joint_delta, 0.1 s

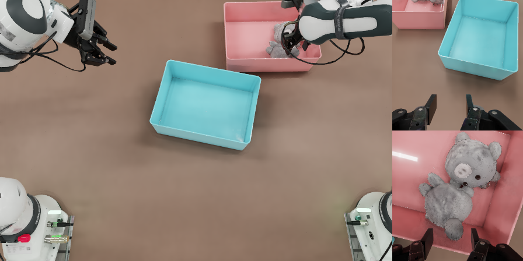R joints 6 19 16 -120 -7 137 12, 537 -308 113, -2 0 -100, 26 -96 -1, 56. L joints 2 -7 -20 -139 -52 133 109, 449 282 223, 0 -57 -82, -100 -1 0, 43. Camera -91 27 1040, 34 1 -94, -1 -100 -1

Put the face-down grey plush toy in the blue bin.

R512538485503472543516501 L500501499501501503499500
